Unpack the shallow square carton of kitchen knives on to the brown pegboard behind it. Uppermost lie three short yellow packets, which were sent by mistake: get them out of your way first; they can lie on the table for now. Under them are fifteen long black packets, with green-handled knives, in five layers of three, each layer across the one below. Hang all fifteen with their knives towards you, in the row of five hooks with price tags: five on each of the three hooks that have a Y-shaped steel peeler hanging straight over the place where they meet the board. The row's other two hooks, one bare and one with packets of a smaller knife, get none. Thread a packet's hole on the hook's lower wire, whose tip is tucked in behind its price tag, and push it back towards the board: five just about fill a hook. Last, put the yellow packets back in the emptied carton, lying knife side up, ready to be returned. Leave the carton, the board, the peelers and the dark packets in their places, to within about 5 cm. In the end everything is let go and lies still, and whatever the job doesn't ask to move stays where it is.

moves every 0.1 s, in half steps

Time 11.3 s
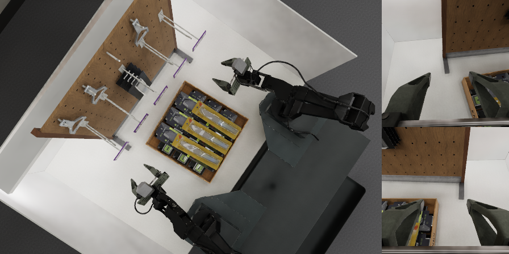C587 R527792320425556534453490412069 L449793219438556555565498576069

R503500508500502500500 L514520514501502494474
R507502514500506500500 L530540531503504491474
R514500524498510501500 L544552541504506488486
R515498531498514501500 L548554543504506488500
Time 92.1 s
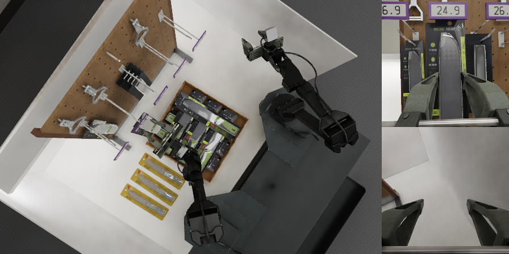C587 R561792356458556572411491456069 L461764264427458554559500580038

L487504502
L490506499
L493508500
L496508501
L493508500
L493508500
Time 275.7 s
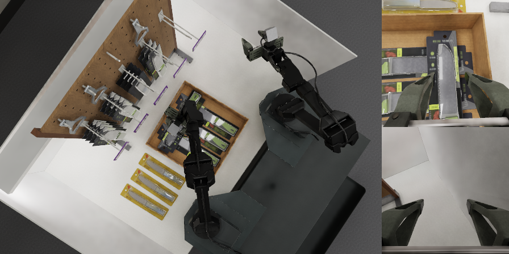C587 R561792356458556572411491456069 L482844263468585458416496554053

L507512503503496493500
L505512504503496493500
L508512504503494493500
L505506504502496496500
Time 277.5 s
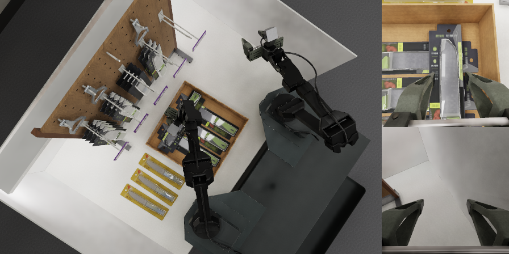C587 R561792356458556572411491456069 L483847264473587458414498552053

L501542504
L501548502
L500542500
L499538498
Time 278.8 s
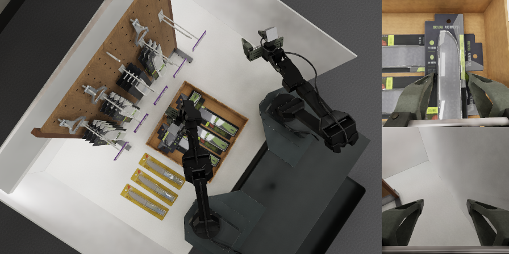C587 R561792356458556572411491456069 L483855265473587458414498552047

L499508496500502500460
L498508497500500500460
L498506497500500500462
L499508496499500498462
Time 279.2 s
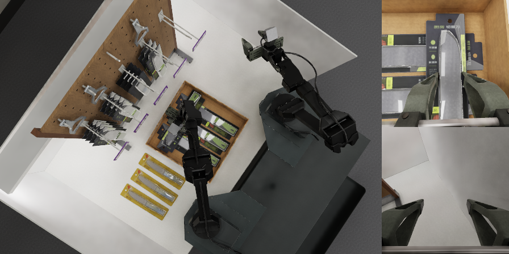C587 R561792356458556572411491456069 L484855265473587459415498552038

L499508496499500498462
L498490494
L498470494
L498442494
L499414496
L498388501
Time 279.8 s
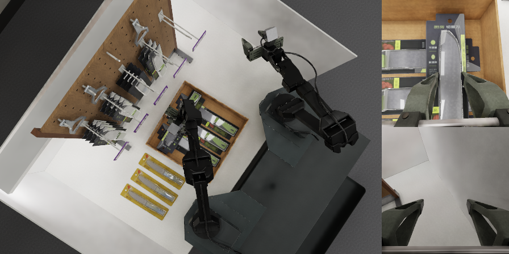C587 R561792356458556572411491456069 L484848264473586457414499552038

L498378501
L499410503
L499444506
L499470506
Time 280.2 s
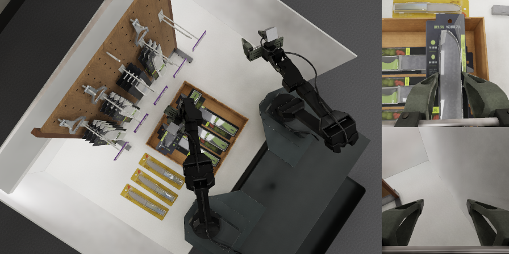C587 R561792356458556572411491456069 L484838264473586456414499552038

L499474506
L498472508
L499480506
L499488503
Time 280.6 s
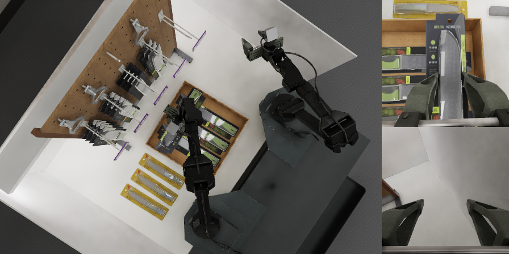C587 R561792356458556572411491456069 L484835265473587458414499552038

L498494501
hold
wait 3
L497486502498508508490
L496472505497514514490
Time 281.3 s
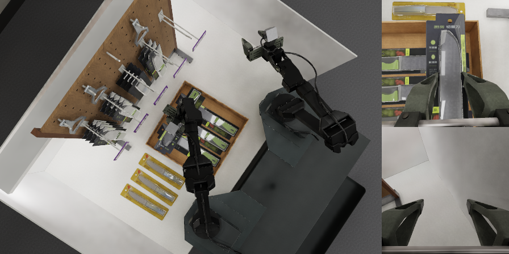C587 R561792356458556572411491456069 L482833265471586458415497553038

L497462509493524522490
L500460514490530525490
L502456521491534530490
L499454524492534532490
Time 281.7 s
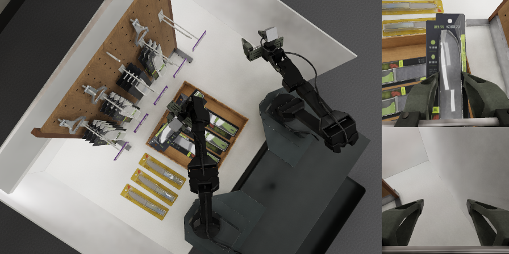C587 R561792356458556572411491456069 L481826267451578460427488567038

L500452526493534533490
L500452526494532535490
L502450528494532535490
L503450527494532535490
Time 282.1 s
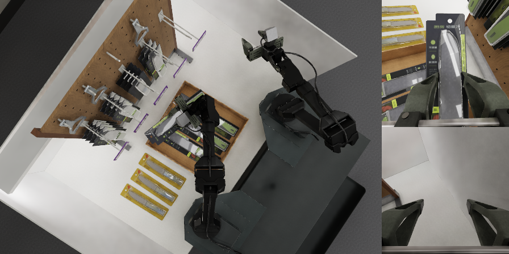C587 R561792356458556572411491456069 L480817272430565470444477579038

L505450526494532535490
L507448524494532538490
L508448526494532538490
L508448526494532538490
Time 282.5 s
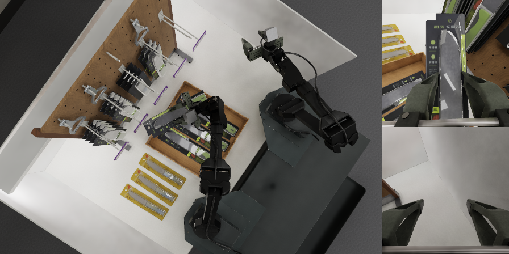C587 R561792356458556572411491456069 L480808277414548483465468588038

L508450526495532537490
L508452526495532537490
L509454528494532538490
L509458528494532538490
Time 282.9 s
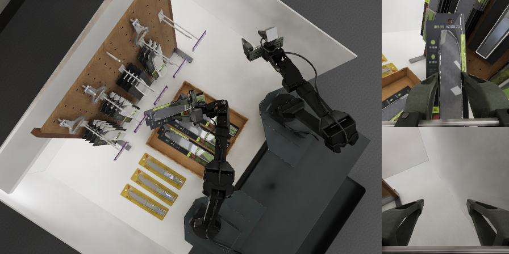C587 R561792356458556572411491456069 L480799281404528498488466593038

L508462531493534536490
L511464531493534536490
L518468534490534535490
L522472536490534535490
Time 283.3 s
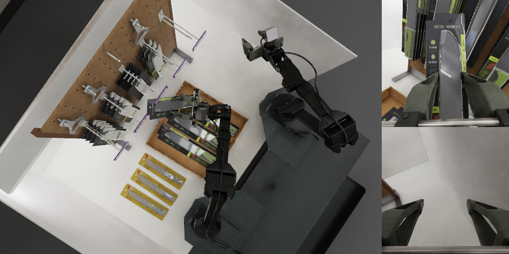C587 R561792356458556572411491456069 L481792286401508515512469594038

L528474539490534535490
L534476540487534535490
L543480543487534535490
L546482544484534534490
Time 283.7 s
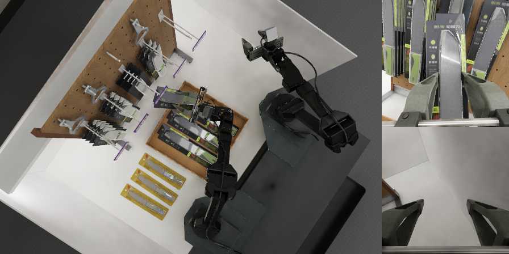C587 R561792356458556572411491456069 L485786293406490533534479592038

L551486545484534534490
L557490546484534534490
L559490545486530533490
L556490545485528532490
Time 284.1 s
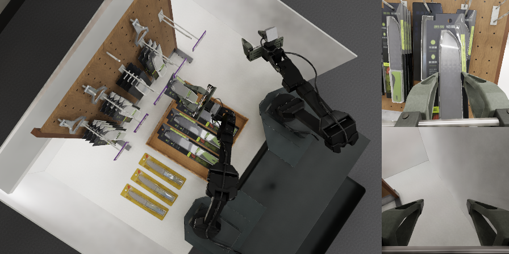C587 R561792356458556572411491456069 L492779300416475549552491585038

L533484538492520527490
L510478534495514522490
L491470530502506521490
L475466528506502520490
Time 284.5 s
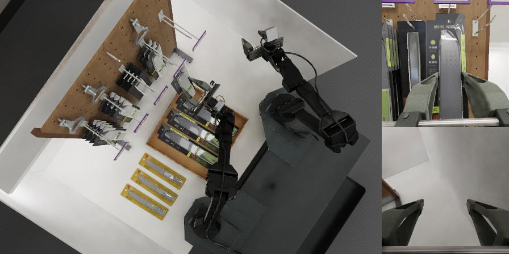C587 R561792356458556572411491456069 L494771305424464554559498581038

L480470520505500516490
L487476516502500511490
L496492515500502507490
L497498514
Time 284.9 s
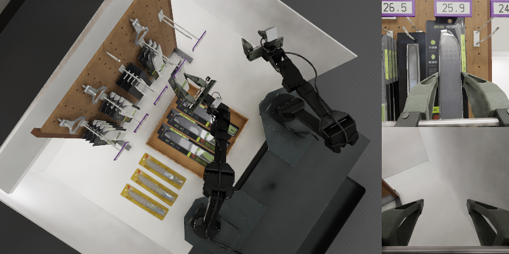C587 R561792356458556572411491456069 L491766307426458553559499581038

L497506514
L492510513
L496512512
L498516511
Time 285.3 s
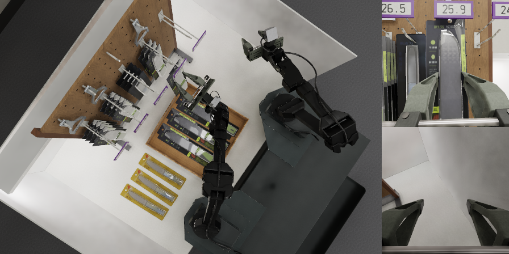C587 R561792356458556572411491456069 L489764308426457552559498581038

L502518511
L503520508
L504520509
L503520508
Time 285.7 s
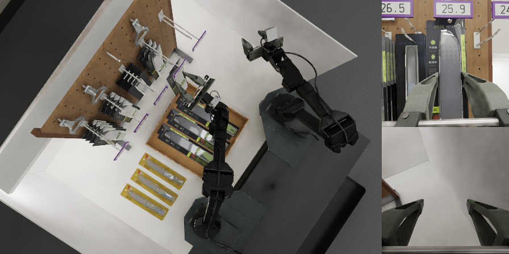C587 R561792356458556572411491456069 L489765308427457553559499581038

L503516508
L501510504
L499506503
hold
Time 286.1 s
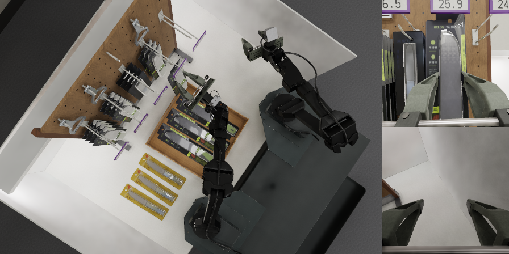C587 R561792356458556572411491456069 L490766309427458554559500581038

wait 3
L497500502
L495500503499498498490
L490502507
L488502508
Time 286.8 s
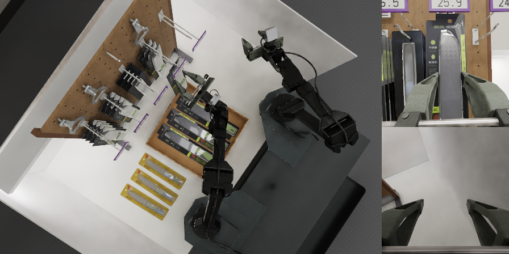C587 R561792356458556572411491456069 L489766310427458553559500581038

L486504507
L483506507
L482510509
L482508512
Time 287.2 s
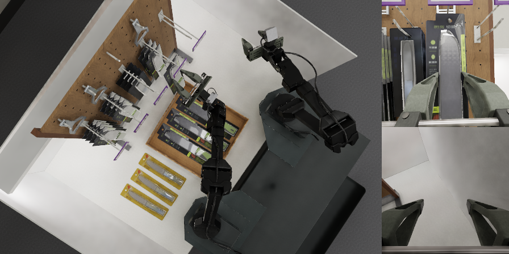C587 R561792356458556572411491456069 L486767311426458553558500581038

L477510515503500501490
L473510518504500502490
L464506522505500504490
L462502523505500504490
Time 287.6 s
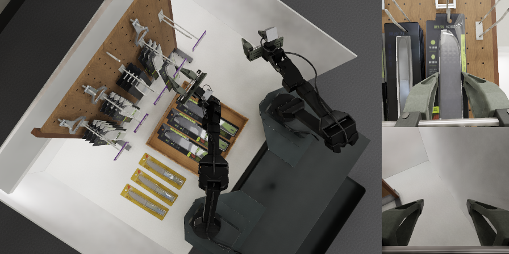C587 R561792356458556572411491456069 L481769315427456552558501581038

L472500516
L478498514504500502490
L483498514
L483500511504502502490
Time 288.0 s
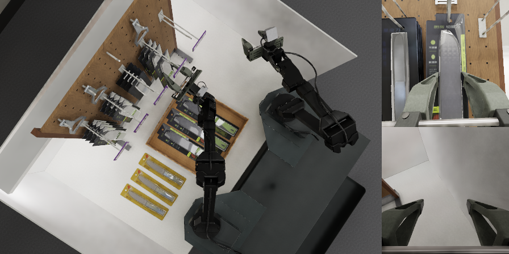C587 R561792356458556572411491456069 L477769318428454552558501582038

L484498508
L485498510
L485496510504500499490
L488498508
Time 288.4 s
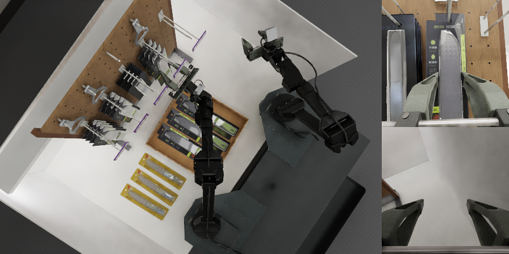C587 R561792356458556572411491456069 L475770319428453551558501582038

L492498506
L492496503503502501490
L495496503
L496498501
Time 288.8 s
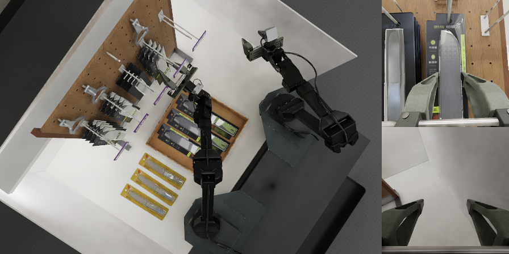C587 R561792356458556572411491456069 L474770320429452552558501581038

hold
L499496498
L502496499
L499496498
L499496498
L502496499
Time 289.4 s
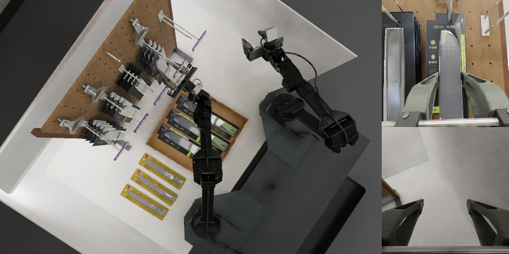C587 R561792356458556572411491456069 L474770320429452552559500581038

L499496498
L502496499
L499496498
L499496498
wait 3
L499498498500498500517
L500498500500500500517
L499498498500500500514
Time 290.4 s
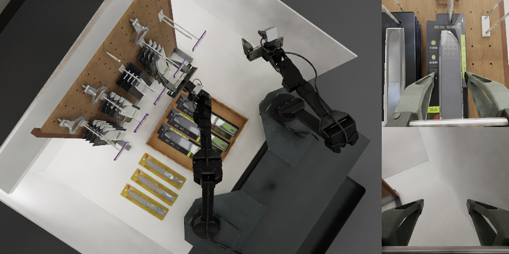C587 R561792356458556572411491456069 L474770320429452551558500581052

hold
hold
hold
hold
L518502488
